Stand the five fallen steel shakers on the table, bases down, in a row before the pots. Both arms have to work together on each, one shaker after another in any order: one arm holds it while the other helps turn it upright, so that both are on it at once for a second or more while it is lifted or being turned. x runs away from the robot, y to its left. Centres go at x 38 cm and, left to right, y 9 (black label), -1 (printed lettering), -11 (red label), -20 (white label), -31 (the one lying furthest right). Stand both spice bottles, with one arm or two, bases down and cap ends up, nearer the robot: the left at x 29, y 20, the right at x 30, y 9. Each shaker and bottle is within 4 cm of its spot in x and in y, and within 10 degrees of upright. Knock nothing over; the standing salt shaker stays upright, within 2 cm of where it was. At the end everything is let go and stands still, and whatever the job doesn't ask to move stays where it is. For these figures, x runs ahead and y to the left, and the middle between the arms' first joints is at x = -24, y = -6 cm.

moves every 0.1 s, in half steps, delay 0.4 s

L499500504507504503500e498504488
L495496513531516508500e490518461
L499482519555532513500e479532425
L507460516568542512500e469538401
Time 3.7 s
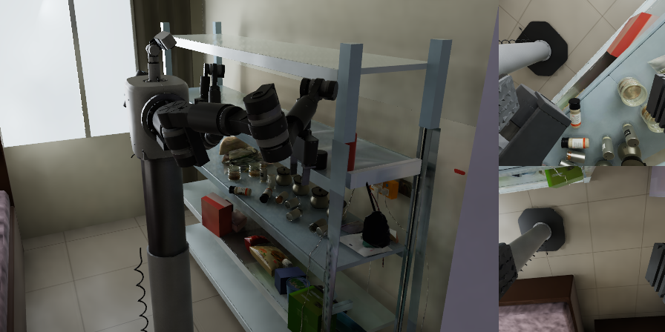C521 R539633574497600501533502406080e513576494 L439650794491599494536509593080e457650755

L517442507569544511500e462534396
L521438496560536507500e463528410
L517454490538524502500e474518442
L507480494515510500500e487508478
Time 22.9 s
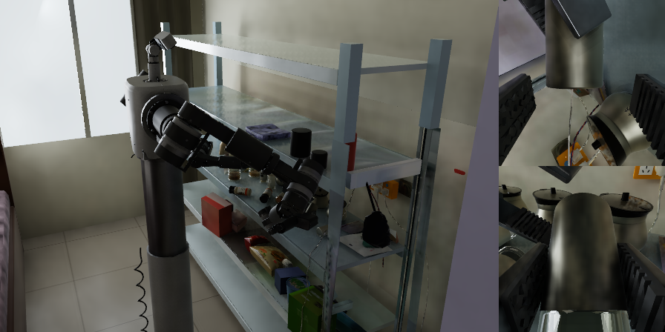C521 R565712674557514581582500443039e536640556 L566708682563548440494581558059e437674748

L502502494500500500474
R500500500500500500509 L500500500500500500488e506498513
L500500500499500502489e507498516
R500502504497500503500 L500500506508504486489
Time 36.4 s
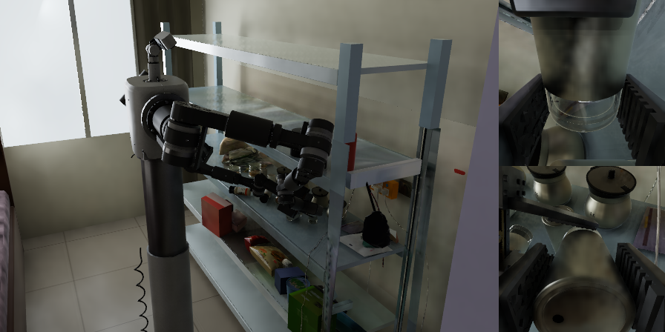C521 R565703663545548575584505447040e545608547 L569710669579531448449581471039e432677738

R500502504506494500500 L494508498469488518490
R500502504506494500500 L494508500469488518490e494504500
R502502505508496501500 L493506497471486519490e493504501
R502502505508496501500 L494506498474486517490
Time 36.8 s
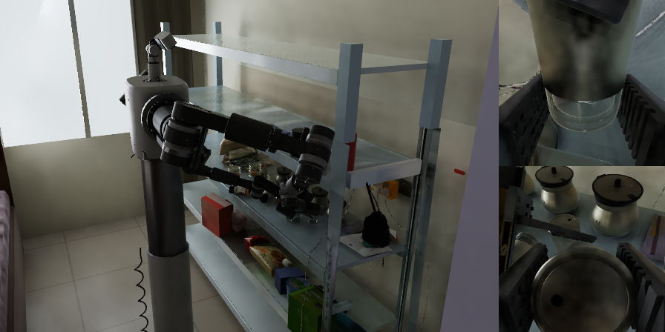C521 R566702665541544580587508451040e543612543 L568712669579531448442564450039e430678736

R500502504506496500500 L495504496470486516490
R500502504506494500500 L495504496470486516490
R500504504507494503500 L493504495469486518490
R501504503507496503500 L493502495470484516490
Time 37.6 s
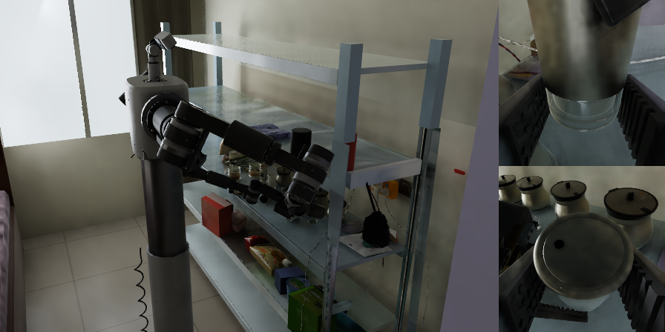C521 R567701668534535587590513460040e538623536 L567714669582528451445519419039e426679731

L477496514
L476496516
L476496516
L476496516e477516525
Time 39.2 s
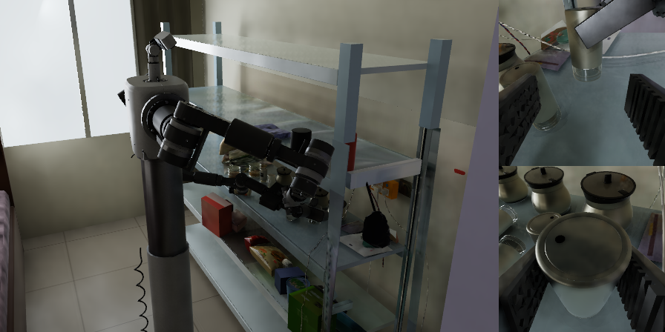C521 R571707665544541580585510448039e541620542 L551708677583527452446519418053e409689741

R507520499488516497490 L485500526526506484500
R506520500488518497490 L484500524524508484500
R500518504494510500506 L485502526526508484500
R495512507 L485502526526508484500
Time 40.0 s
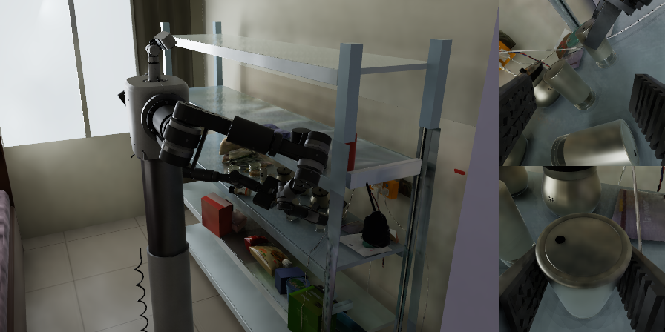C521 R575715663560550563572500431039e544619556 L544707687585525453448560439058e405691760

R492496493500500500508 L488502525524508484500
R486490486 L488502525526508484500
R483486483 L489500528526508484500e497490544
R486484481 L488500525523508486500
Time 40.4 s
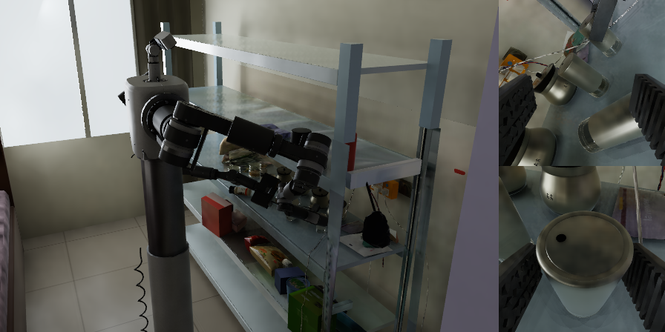C521 R575716663560549563572500431054e543620556 L542707692585523453454576454058e405690770

R492490488 L491502516514504491500
R494492489 L492500514514504491500
R490490487 L490498513517504490500
R490490487 L491498516514504491500
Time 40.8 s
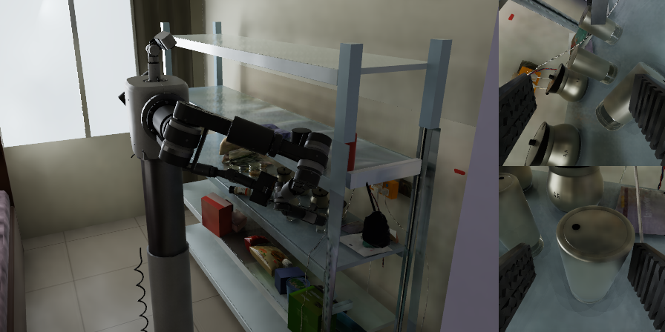C521 R572714662560549563573501431058e543619554 L539706697585521452462588471058e405688778

R489488485 L490494515517506490500
R485486483 L489490517524508484500
R484486481 L488488519526508483500
R484486481 L488488519526508484500e493490529
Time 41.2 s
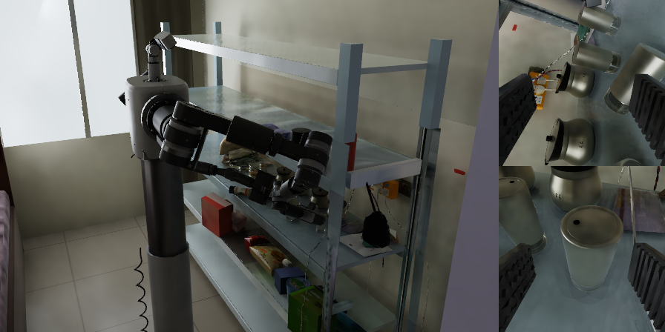C521 R570712659560549563573501431058e544618551 L538706700585520452468593483058e404687784

R486484481 L488486519524506484500
R486484481 L486490518523506486500
R492492488 L491494511514504493500
R498498495e503492503 L496500505
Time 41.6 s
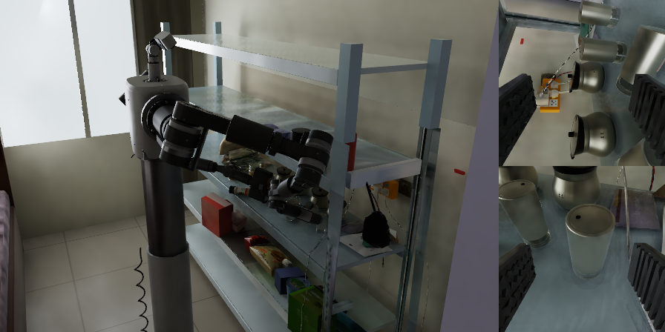C521 R567709656560549563573501431058e543616548 L536703704585519451479598501058e404684791

Re503494508
hold
hold
hold
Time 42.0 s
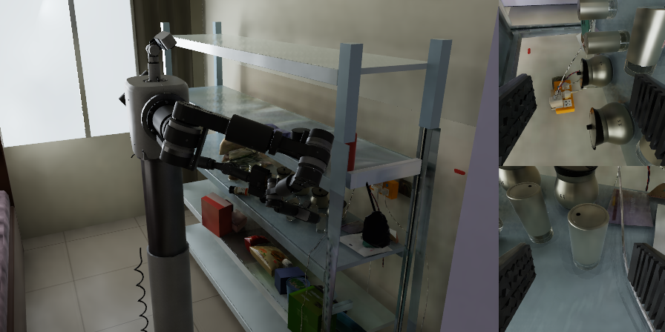C521 R565707653560550563572501431058e543614546 L534701707585518451487598514058e403683794

R493504517e501510513
R474510560496498499500e499540540
R443520609496498500500e491576572
R418526635495498507500e481600591
R400528637493496512500e468604595
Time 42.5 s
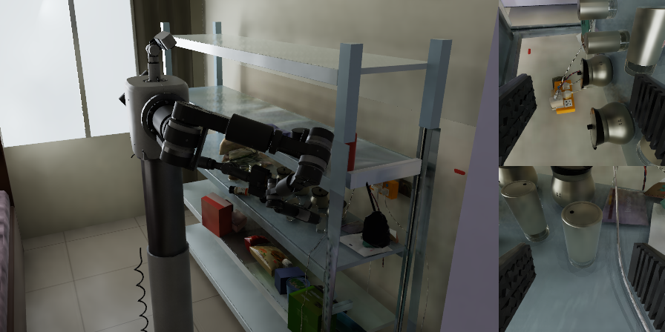C521 R565707653560550563572500431058e543615547 L534701707585518451487598514058e403683794

R405522617495498513500e465590583
R431514576498500510500e471562555
R468506532e487526523
R491502507
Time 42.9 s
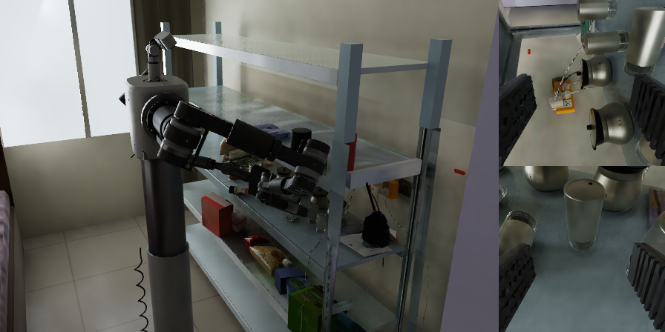C521 R553711674559553561573497432058e541628560 L534701707585518451487598514058e403683794

hold
hold
hold
R507510503 L500494500
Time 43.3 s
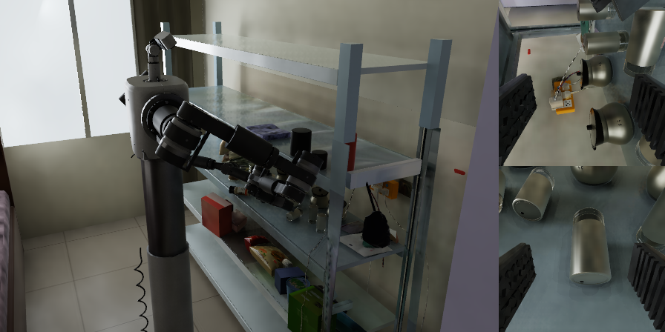C521 R542713688555557561574500433058e537639571 L534701707585518451487598514058e403683794

R512518507 L500488500
R512522507 L502486501
R512522507500498500500 L500486500
R512522507 L500486500
R515522506 L500484500
R513522510 L500486500501502503500
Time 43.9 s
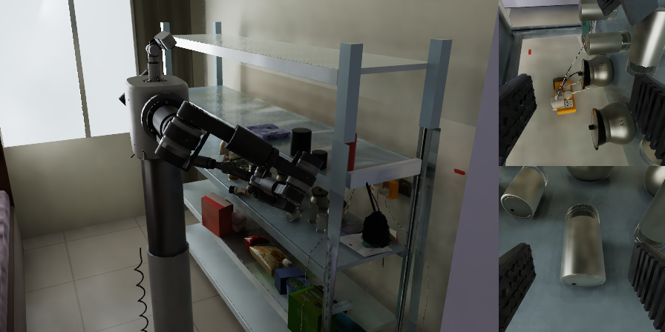C521 R544715687555557560574500432058e536640571 L534700707585518451487598514058e403683794

R513522512 L500486500
R511522511 L502484501e490510483
R511522511 L500484500e487512480
R507516509 L499496497
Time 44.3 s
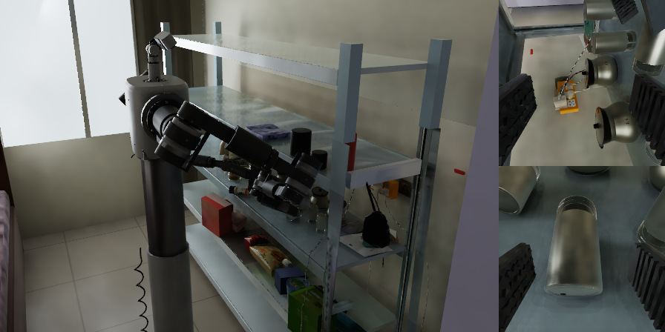C521 R547720689555557561574499433058e535641571 L534697707585519450487598515058e402684793

R504510506 L499504497
R500504504500500500469 L498510499
R499502502500500500469 L500512500
R500500500500500500484 L501514498
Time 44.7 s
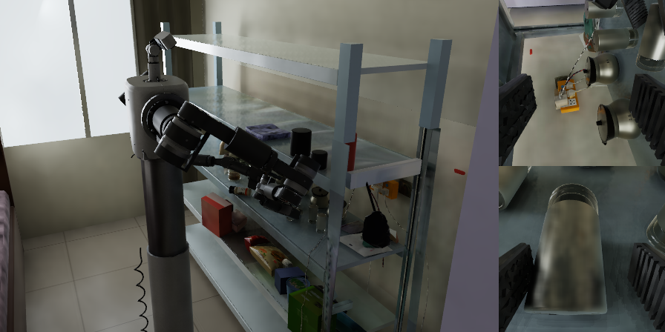C521 R550724691555557561574499433058e534643573 L534695708585520450486598516058e401685792

R500500500500500500488 L500514500501500503500
R498490499500500500488 L500514500
R496480500500500500488 L500514500
R495474502 L501514498
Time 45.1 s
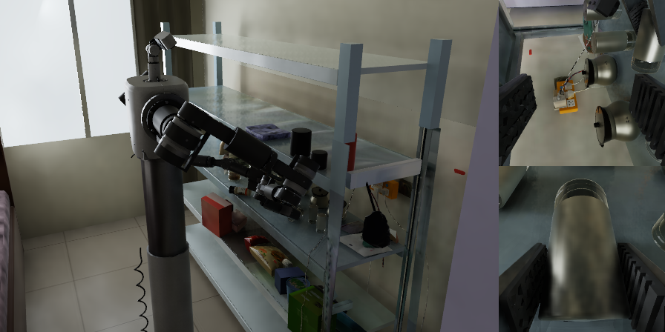C521 R550725692555557561575499433040e534644574 L534696708585520450486598515058e401685792

R493474501 L501514498
R490474503 L500514500
R488476504501498498490 L500514500e497504492
R486478503 L500514500501500503500e495506491
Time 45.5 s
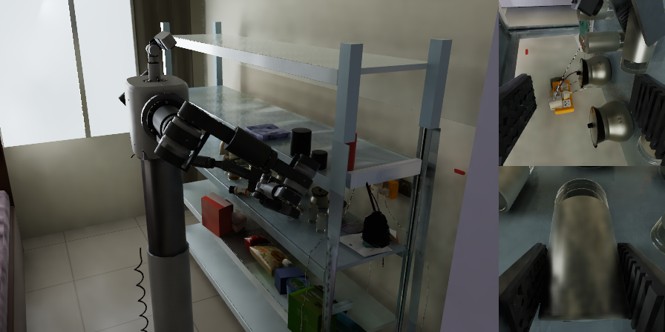C521 R549723692555558561574500433040e534643574 L534699708584521451485598515058e401684793

R486480503 L498516499
R486478503 L500512500
R483478504 L500514500
R490488503 L500508500
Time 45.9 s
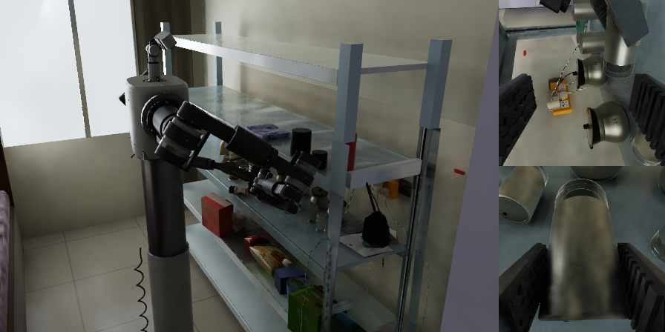C521 R546718693555557561575500434040e535641575 L534702708584521450485597516058e401684793

R490490503502498501490 L500508500
R488486502 L501508498
R490486503 L501508498e496506490
R488484502 L500498500501502503500e488512482
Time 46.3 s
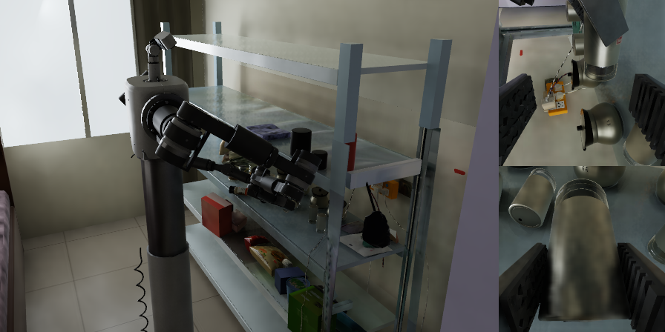C521 R544714693555557561575499434040e536640575 L534705707584522451484597516058e402684793

R484482502 L498490499
R483480504 L500484500
R483478504501498498490 L501484498
R484478502 L501484498
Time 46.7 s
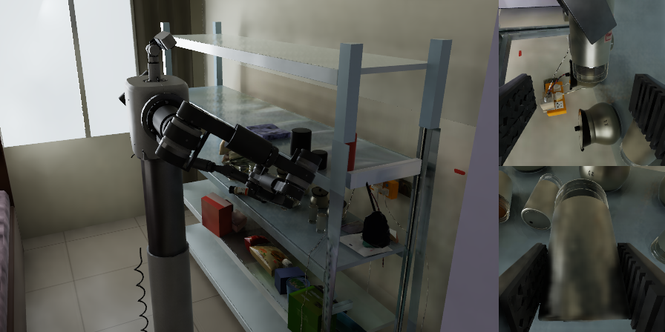C521 R542712693554557562575500434040e536639575 L534706708584523450484597517058e401684792

R486478503 L500484500
R492488503 L500490500e491508486
R497496503 Le494506487
hold
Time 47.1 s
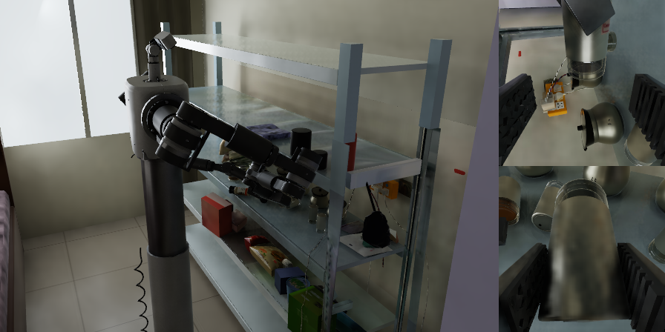C521 R539708693555557562575499434040e537638576 L534704708583524450483597517058e400686790

hold
hold
L509504495
L517510490
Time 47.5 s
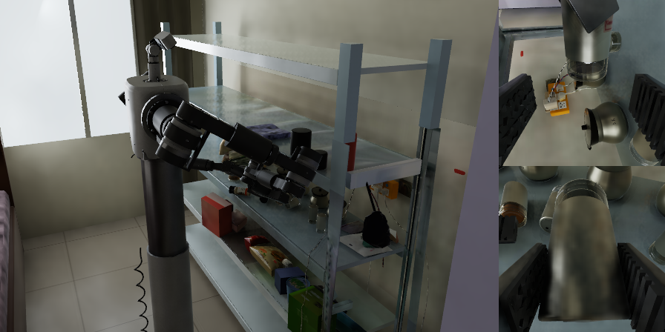C521 R537706693555556562575499434040e537637576 L534702708583523450483597517058e399687788

L523508486
L523508486
L523506486
L525506486
L523506486
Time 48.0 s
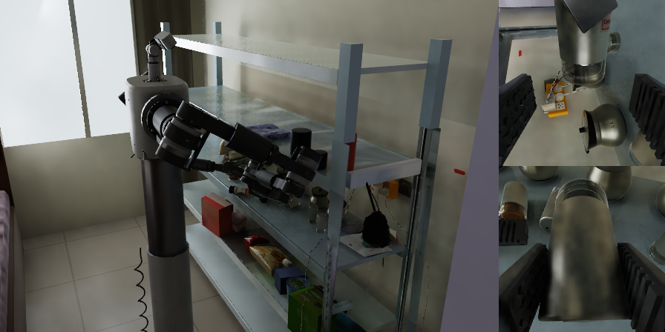C521 R537706693555556562575499434040e537637576 L536703707583523450482597516058e401687787

L523506486e519502475
L524506484500500500493e516504472
Re505488504 L524506484497500501493
Re507486505 L513504488500500500473
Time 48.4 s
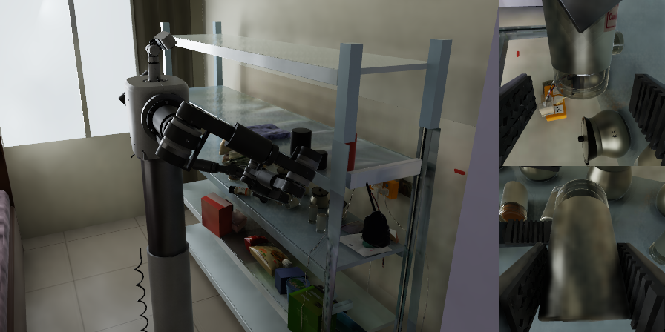C521 R537706693555556562575499434040e537637576 L541705704583523450482597516058e406686785

L506500496503500499475e499506482
R500500500502500501509 L501498498500500500489
L498500499499500502489
R505498504503498499500 L500506504487498510489
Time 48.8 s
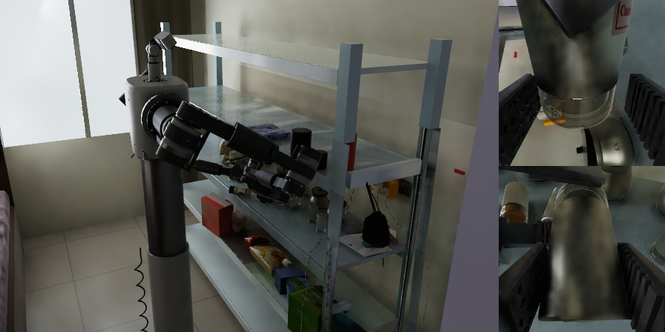C521 R537706693554556562576499435039e537637577 L545706701583523450483597516046e410685782

R505498509505494498500 L503510510474494517490
R506498511506494496500 L504512512472494521490e486512475
R507498509506494496500 L502512512472492521490e484514470
R506498511507494499500 L501510509468490520490
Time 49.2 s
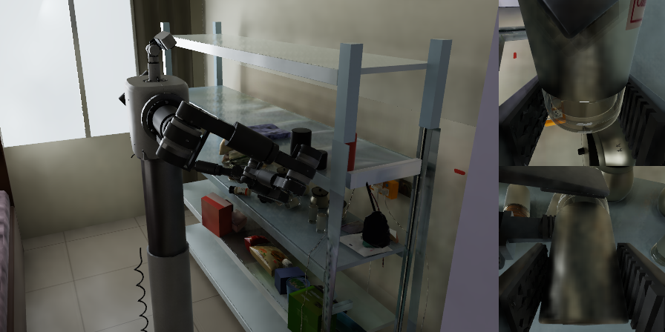C521 R537706694554556563576500435039e538636577 L545707701583524450481597515039e410686780

R506498511507494499500 L500510506471492519490
R504498510505494498500e503492497 L500510506471492519490
R504500510505494498500e504492500 L500508506469492518490
R506498511506492496500 L500508506468492520490
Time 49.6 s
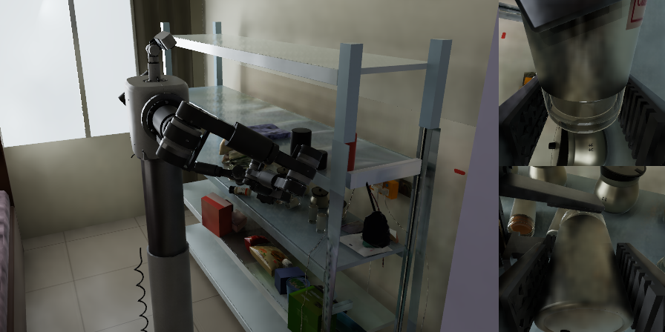C521 R539704697553551568579501438039e538636576 L546709704582526449467594493039e408688777

R507498509505492498500 L500508506468490520490
R505500509507494499500 L500506506469490518490
R506498511507494499500 L499506504469490518490
R504500510505494498500 L499506502470490516490
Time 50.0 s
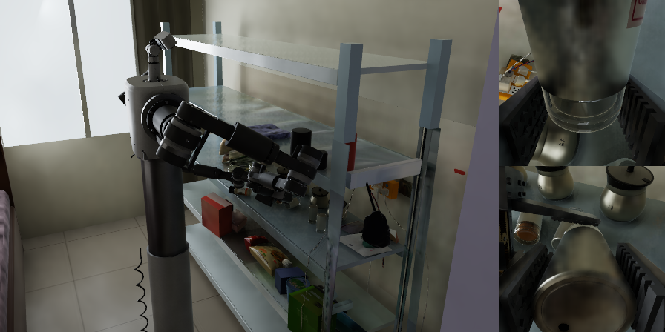C521 R540704699550547572582502442039e538636575 L546712705582526449455584471039e406689774

R504498510505494498500 L497506501470490516490
R504500510507494499500 L497506501469490518490
R506500511507494499500 L497504501470490516490
R505500509505494498500 L499504502468490515490e485508468
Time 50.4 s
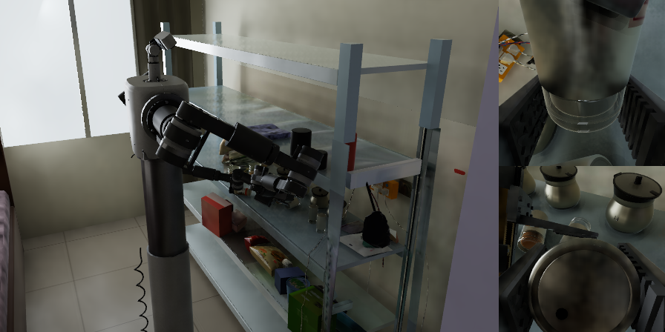C521 R541703702547543577585502447040e538636573 L546713706582525449448569449039e404690771

R505498509505494498500 L498504499468488515490e486508466
R504500510505494498500 L498500499468488515490
R504500510505494498500 L498500499468490515490
R504500510507494499500 L498500499468488515490
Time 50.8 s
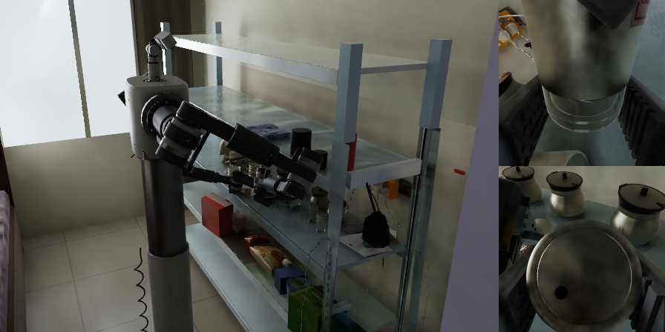C521 R543702704545538581587503451040e537638572 L546714707583523450445549432039e402691767

R505500509507494499500 L498500499469488513490
R501504503503496499490 L498500499482494508514
R500504500 L498500499495498502514
L490498504500500500506
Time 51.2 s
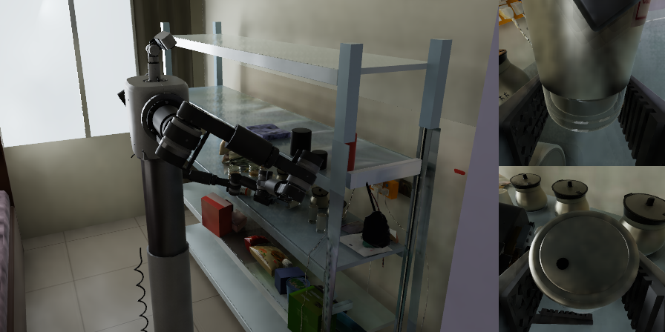C521 R544702707542534584589503455040e537639571 L546715707585521452448524418039e400692762

L481494510
L477494514
L474496517
R509506499499504502490 L474496516
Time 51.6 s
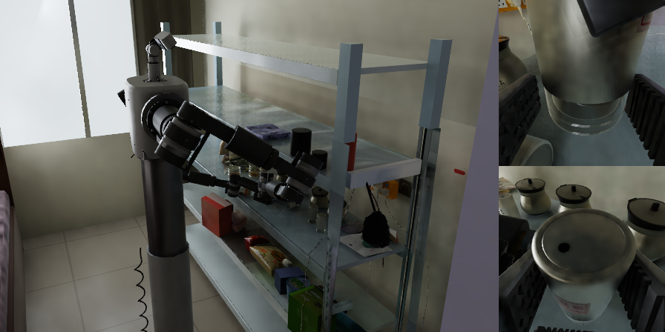C521 R544702708540531586590503457040e536640570 L545714707586520453451512414053e399693760

R520510499497508501490 L474496516
R522512500497510501490 L474496516
R521512502497510501490 L474496516
R521514502497510501490 L475496518513504494500
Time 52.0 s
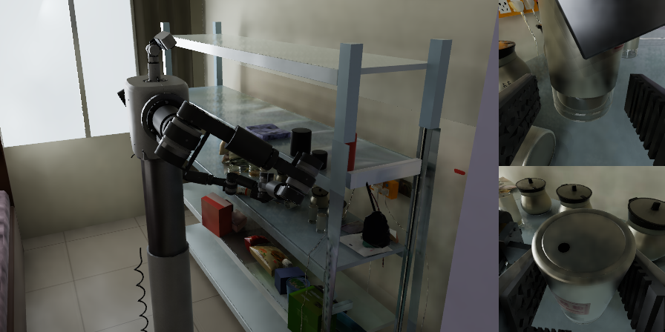C521 R544702708540532586590503457039e536641571 L541712709586519453451512414053e395694763

R521514502497510501490 L477496521524506488500
R519514501497510501490 L481494525528506485500e480500518
R521512502497510501490 L484492524526508484500e483500517
R521514502497510503490 L487492527525508486506
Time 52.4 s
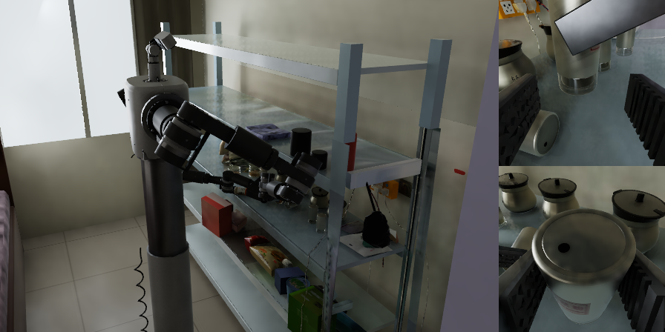C521 R549705707546534582587503450039e535641572 L536711711586520453450514414053e390694766

R521514502496510500490 L489494528527506487506
R519514501496512500490 L491492529528506485500
R519514501497512503490 L489492528528506485500
R518516503497514503490 L491492529526506484500
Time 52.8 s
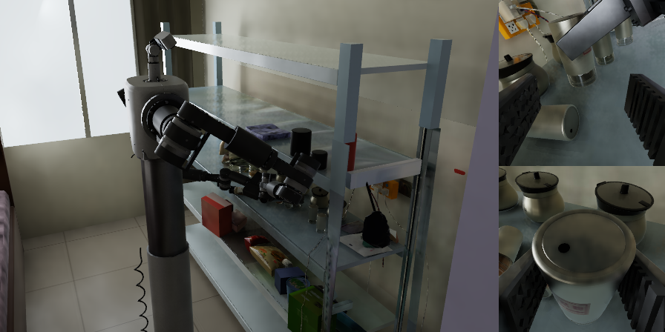C521 R554708707552536577582503443039e534643575 L532709715586519453449535422054e386694771

R519516501495516502490 L493492527526508484500
R514518503493520501490 L493492527527508487500
R514518503492524503490 L493490527528506485500
R502514505497514503506 L495490528528506485500
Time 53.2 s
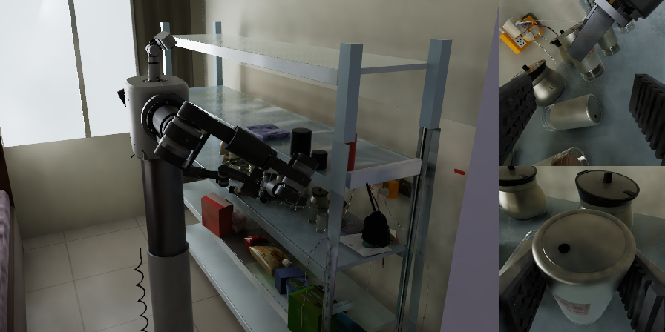C521 R559711707558539571577502436039e533644580 L530708721586519453451555433058e385693777

R496510505 L494492526525508486500
R497510501 L496490526528508485500
R499508502 L496492526528506485500
R499504502500500500519 L496490526528506485500e492496510
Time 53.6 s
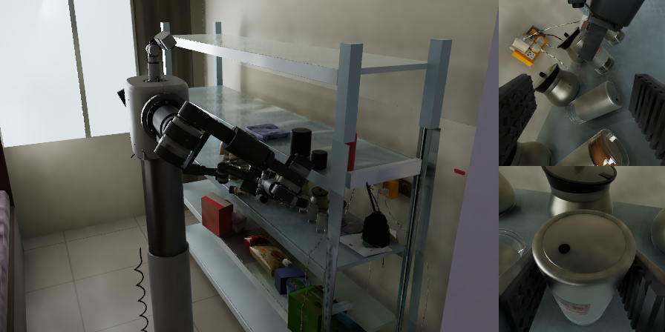C521 R562715706568543560566500425039e530646586 L529706726586520452455573449058e383691782

R498502499500498500519 L497492525526506484500
R491496494500498500508 L497490523523506486500
R489490489 L495494517519506490500
R489490489 L497494514516504491500
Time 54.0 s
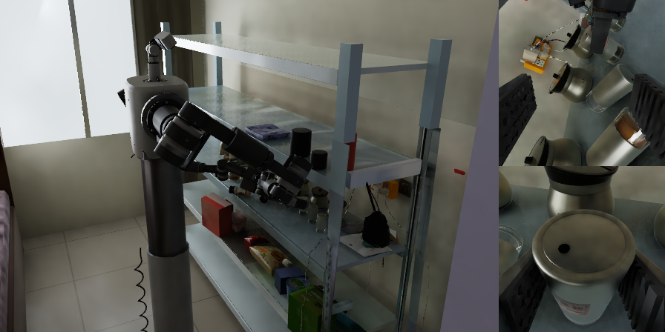C521 R562716707568543559566499425045e529648587 L528704731585520452461586467058e383690787

R488490487 L495490517520504489500
R484486485 L492486520525506486500
R483486484 L493486523528508485500
R483486484 L493484523528508485500
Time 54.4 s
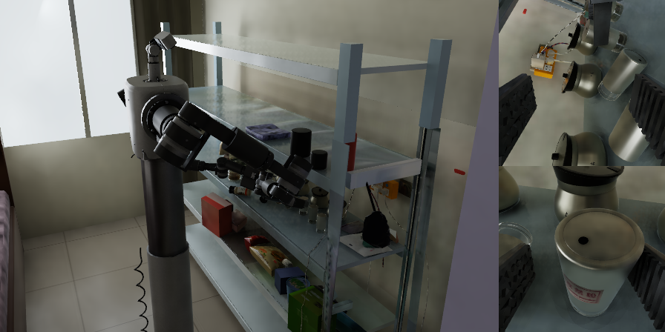C521 R560715706567543560566500425058e530647587 L528702734585520451469593483058e382689789

R483486484 L493484523526506484500
R483484484 L492484525528506485500
R489490491 L494492515516504493500
R497498497 L500496506
